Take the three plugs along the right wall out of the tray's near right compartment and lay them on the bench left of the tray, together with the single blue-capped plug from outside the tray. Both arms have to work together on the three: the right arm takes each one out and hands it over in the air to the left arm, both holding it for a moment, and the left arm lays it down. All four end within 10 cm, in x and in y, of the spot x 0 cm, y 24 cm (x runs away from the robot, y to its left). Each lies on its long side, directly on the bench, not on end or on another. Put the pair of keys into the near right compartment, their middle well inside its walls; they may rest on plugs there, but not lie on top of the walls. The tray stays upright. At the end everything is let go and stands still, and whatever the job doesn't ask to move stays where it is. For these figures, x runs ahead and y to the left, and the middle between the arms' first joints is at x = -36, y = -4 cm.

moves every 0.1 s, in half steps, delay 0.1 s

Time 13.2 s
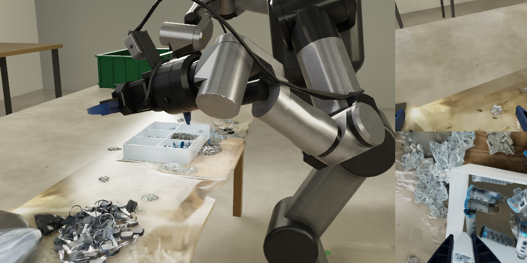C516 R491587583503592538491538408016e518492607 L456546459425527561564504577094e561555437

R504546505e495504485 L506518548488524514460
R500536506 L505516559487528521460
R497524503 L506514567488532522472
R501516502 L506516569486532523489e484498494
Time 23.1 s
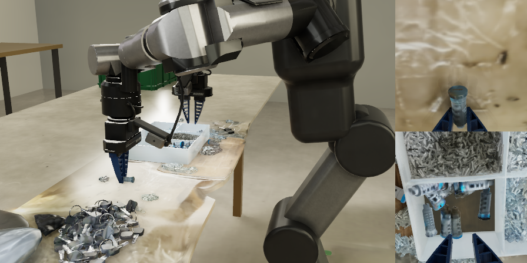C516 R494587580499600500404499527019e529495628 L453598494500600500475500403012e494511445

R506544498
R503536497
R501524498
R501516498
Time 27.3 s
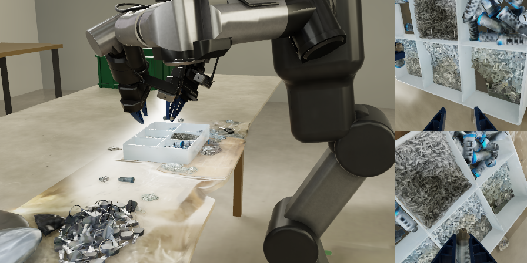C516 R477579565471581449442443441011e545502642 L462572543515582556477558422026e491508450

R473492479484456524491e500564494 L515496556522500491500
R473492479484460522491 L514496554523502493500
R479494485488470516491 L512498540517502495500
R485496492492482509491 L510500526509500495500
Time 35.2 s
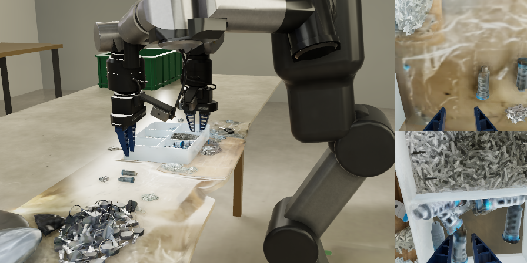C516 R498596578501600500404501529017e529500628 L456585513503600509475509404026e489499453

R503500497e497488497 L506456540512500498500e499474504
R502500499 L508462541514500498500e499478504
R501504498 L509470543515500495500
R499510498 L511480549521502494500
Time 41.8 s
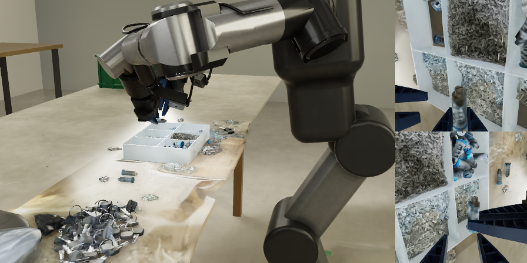C516 R472573564479569431480428434027e546513642 L469578553519576563480565427012e490513453

R543504537518510490500 L491508388468500512490e520470456
R546502536518508490500 L492508385467498510490e521476458
R547502538518508490500 L494506389467498510490
R548506540520510490500 L493508387467498510490
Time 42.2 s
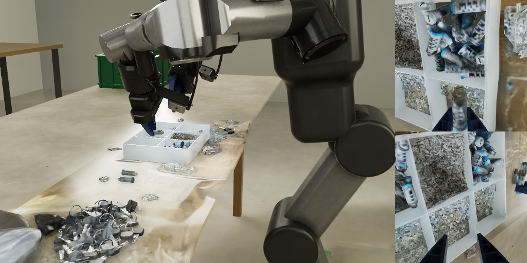C516 R480572571479577440471436429027e551505646 L468580530513590542476544413012e494505444

R550506539520510490500e529478514 L492508385467498510490
R549504537517508488500e527482513 L493510387467498510490
R546502536517510488500 L493512394468498512490
R545502539520510490500 L496530409472498511490
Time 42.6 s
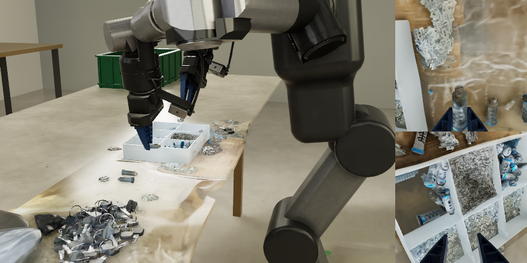C516 R489573578481586452460449424027e556500649 L468583506506598519475520405012e498499438

R548504540520508490500 L496546424475500508490
R548504540518510490500 L499554442480500504490
R547504538518510490500 L499556456487498504490
R547508538520510490500 L499546477492498502490
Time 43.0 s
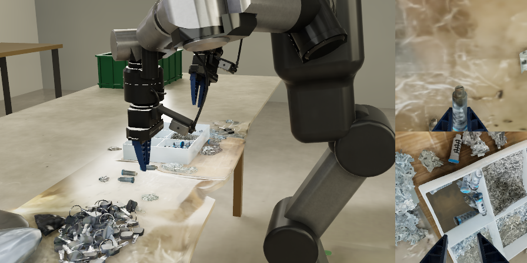C516 R499573586484593466450463422027e561495650 L467593491500600502474502403012e499500437

R545512539518510490500 L501536489
R545518537517510488500 L497520497
R545522539517510488500e511506503 L497514497
R546522536518508490500e512508505 L496506499501500502514
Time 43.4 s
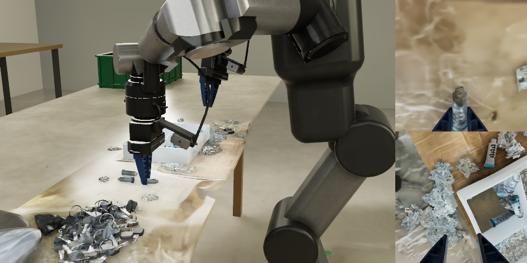C516 R507575592489597478442475422027e563493651 L468598489501600500475500403012e499502437

R546522534518510490500 L498502499500500500511
R544522535517510488500 L498492499500500500508
R546522536517510488500 L496482499
R545522537515510489500 L500462513501502502500
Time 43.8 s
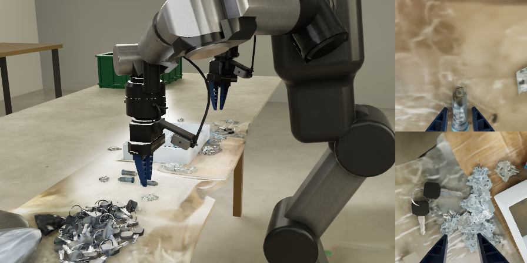C516 R516580600495600492435490425027e564494651 L468597489501600500474500403022e498501437

R544522535515508489500 L506448525501504502500
R533516527512506492500 L521446554501510504500
R524510516509504495500 L533450576501516504500
R514506511505502496500 L543456594502520501500
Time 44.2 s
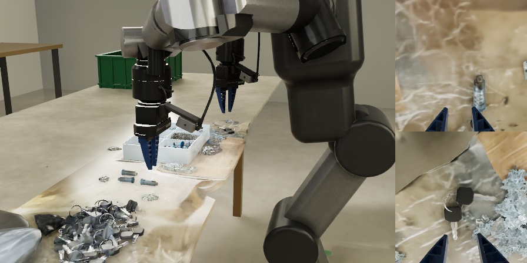C516 R522583604499600499431498427027e565494652 L472589496501600499470499405022e497499440

R508504506 L544460597502520501500
R506504505 L548472603502522501500
R504504505e499486498 L548484604502522501500e460492587
R504502505e499484498 L551494606501522502500e463490599
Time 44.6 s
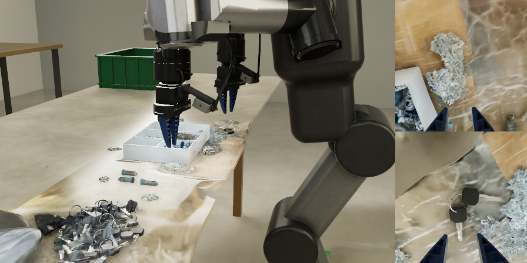C516 R523583604500600500431500428027e565494652 L483582516501600500456500410022e490500453

R502500508 L550500602501522502500
R503502503 L550504604501522502500
L550504604501522502500
L552504603502522499500e497490616
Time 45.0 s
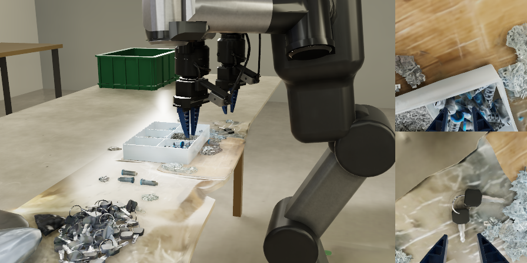C516 R523583605500600500431501428027e564493651 L496583540500600500441500419022e484500477

L552504603502520499500e506482615
L547504599501520502500
L548504596501520502500
Re499486498 L534502571501514502500
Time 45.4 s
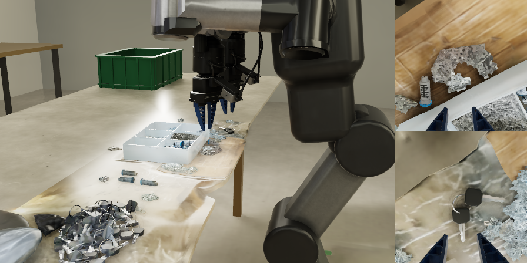C516 R523583605500600501431501428027e564492651 L507584560500600500429500429022e485499498

Re499486498 L521500548500508500500e520474552
L508500525e510472526
L495498510
L497500503
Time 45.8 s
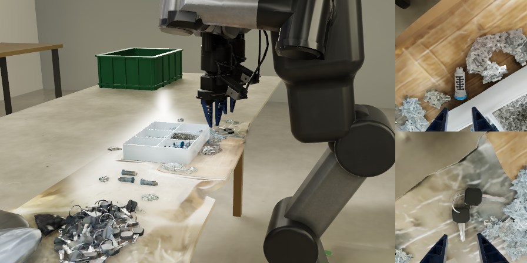C516 R523583605500600501431501428027e564491651 L510584565500600499427500432022e488497507

L497498505
L497498505
L497498505
hold
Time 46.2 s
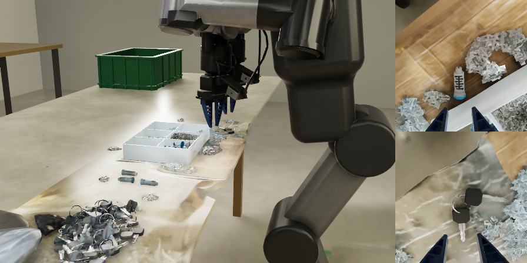C516 R523583605500600501431501428027e564491651 L510584566500600499427500432022e488497507

hold
hold
R497514503500500500507 L500514500
R495528506500498500507 L502528499
R496548507 L505548494
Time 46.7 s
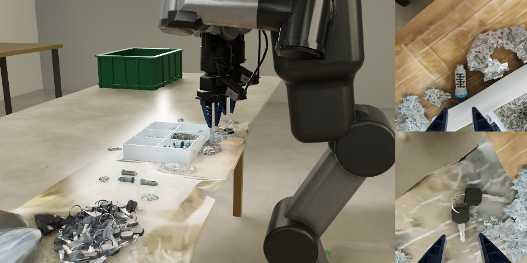C516 R523586606500600501431500427034e563492651 L509586566500600500427500432022e488498507

R497560505 L503560497500500500500e503514510
R502556501 L503554495e503508510
R504546499 L496540495
R502530499 L499524498
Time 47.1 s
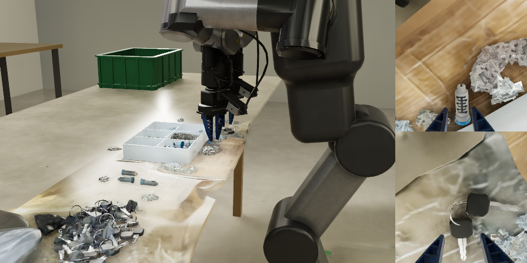C516 R522595606500600501432500427034e561496651 L510595566500600500427500432022e489501509

R502518499 L501518496
R500508500500498500467 L501510498500500500478
R500504500500498500467 L501506498500500500478
R498502501500500500479 L501502498500500500488
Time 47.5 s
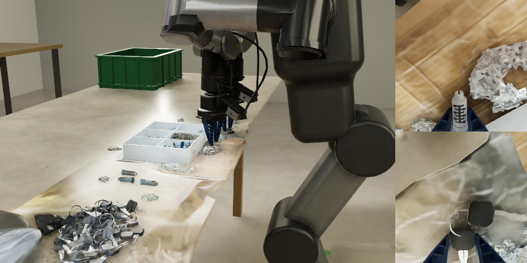C516 R522598606500600500432501427022e561498651 L510598566500600500427500432013e489502509

R498502501500500500479 L501502498500500500489
R498502501500500500479 L501502498499500498489
hold
hold
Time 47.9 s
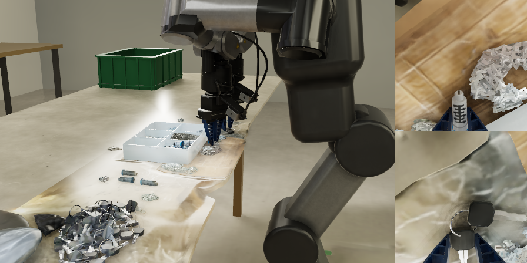C516 R522598606500600500432501427022e561498651 L510598566500600501426500432013e489502509

R498492501 L501492498
R498482501 L501482498
R488454493501488502490 L497456489
R476432484501476502490 L492434480
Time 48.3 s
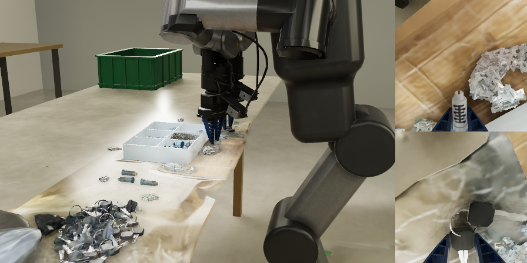C516 R523596606501600500433501426022e560497650 L510596565501600500427501432013e489500507

R456434472499460504490 L476432455
R445446464499448504490 L465440433e483444424
R441472457501442502490 L449466415e484458405
R439492456501442502490 L438486406
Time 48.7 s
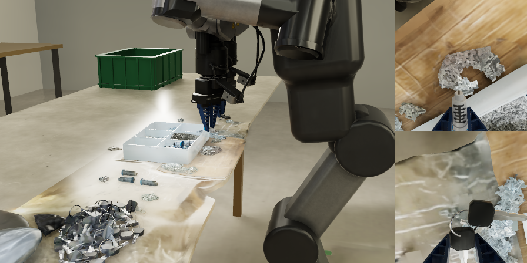C516 R513584599500600500465500406022e553494647 L503583552500600501426501433013e486491492

R442500453500442500490 L436498398
R444500454500442500490 L436500398
R442500453500442500490 L436500398
R442502455500442500490 L436500398
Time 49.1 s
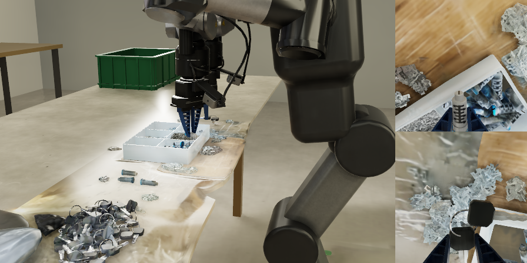C516 R504585591501600500503500400022e543496641 L492583534500600500426501433013e485488473

R445502456499444502490 L438504400
R449502457499446502490 L441508401
R461500468500462500490 L449524413e526520427
R475498478500476500490e474482470 L455538426e521528444
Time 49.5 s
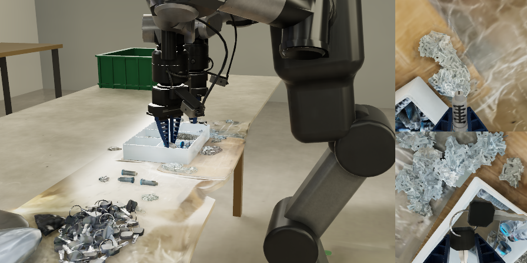C516 R492586582500600500544500410022e533498633 L478585512500600500426500433013e490489453

R486498489500488500490e487474483 L467550441
R494498500 L472552454
L485546471
L493536483
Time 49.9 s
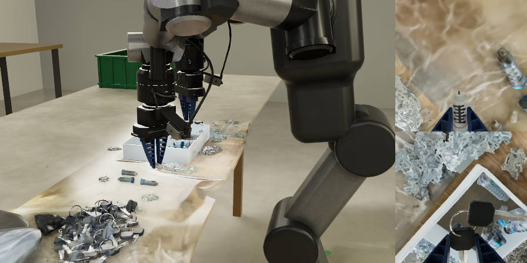C516 R491586581500600500548500413022e531495630 L472595502500600500427500432013e493493447

L498522494
Re496480495 L499514498
Re498480494 L498506501
R497498503
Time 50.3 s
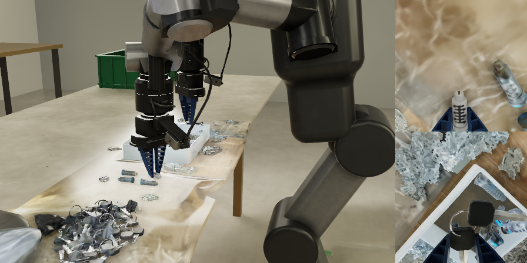C516 R491586581500600500549500413022e530494630 L472598502500600500427501432013e492495447

hold
hold
hold
hold
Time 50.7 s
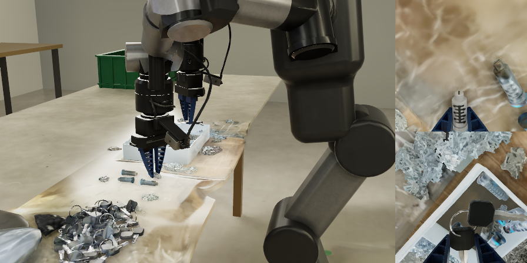C516 R491585581500600500549500413022e530493629 L472598502500600500427501432013e492495447

hold
hold
hold
R500500500502500506490 L500500500500500500515
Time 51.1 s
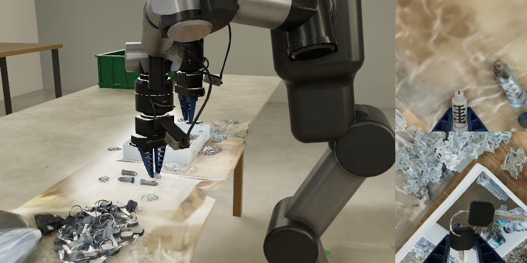C516 R491585581500600500549500413022e530493629 L472598502500600500427501432013e492495447

R499500498503502511490 L500500500500500500515
R502502499504500520490 L500492500500500500511
R502506499506500525490 L500484500
R506514500507500523490 L498462499
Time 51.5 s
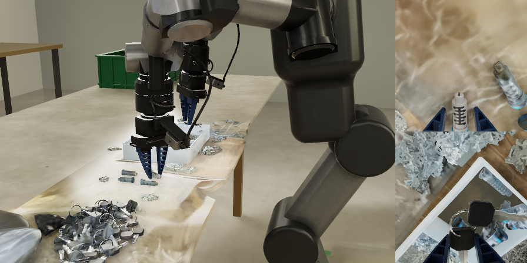C516 R490586580486599503547510412022e531492631 L472598501501600500427501432026e493494446

R506518498506498519490 L496446501
R508524500502498508490 L493436498
R510528499 L494430494
R502526499497500490490 L493428490
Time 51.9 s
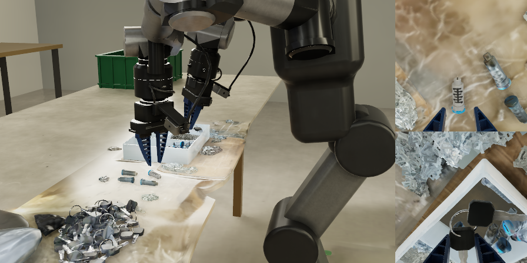C516 R491590580478597506547516413022e532493631 L472588500501600500427501432026e495490444

R500524500495500483490 L491428492
R496516501495502485490 L494446494
R496510501497502489490 L495462497
R498506501498502494514 L498482499
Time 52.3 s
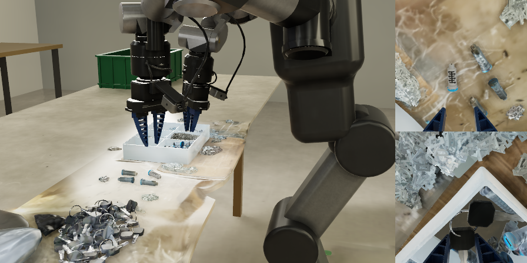C516 R491594580489599503548508413022e531496630 L471576498501600500427501432026e498485441

R498502501500502500510 L499490502
R499500498500500500507 L501496502
L499496502
R502494499 L499496502
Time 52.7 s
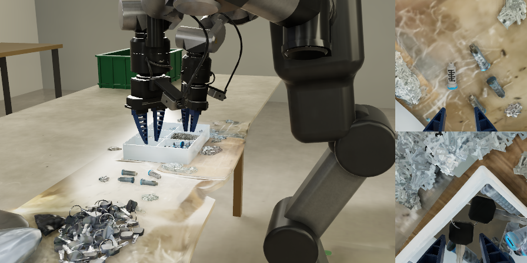C516 R491594580490599503548507413032e530496630 L471575498501600500427501432026e499484441

R500486500 L499496502
R498472501 L500496500
R498460501
R499448504
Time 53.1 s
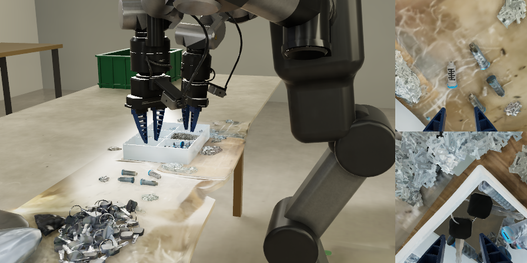C516 R491590580490599503548507413032e531493630 L471575498500600500427501432026e499484441

R500442508
R500436515
R501432516
R498448513
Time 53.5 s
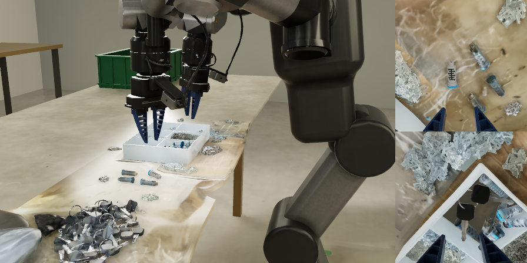C516 R492578583491600503548507413032e534488632 L471575498500600500427501432026e499484441

R498464509
R502482506
R499492502 Le499490504
Le499490504
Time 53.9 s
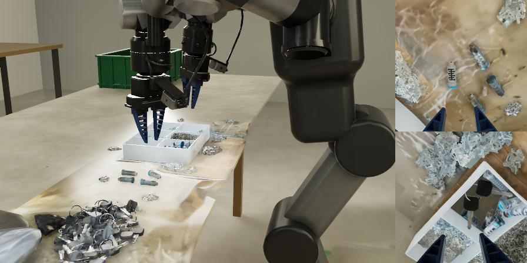C516 R492573584490599502548507413032e536485634 L471575498500600501427501432026e499484441

hold
hold
hold
hold
hold
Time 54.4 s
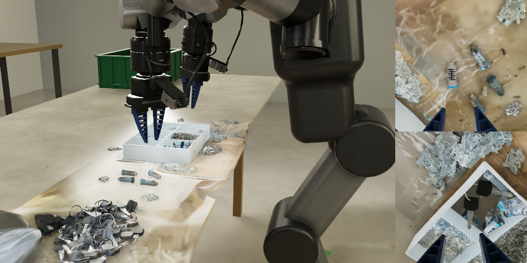C516 R492573584490599503548507413032e536485634 L471575498500600500427500432026e499483441

hold
hold
hold
hold
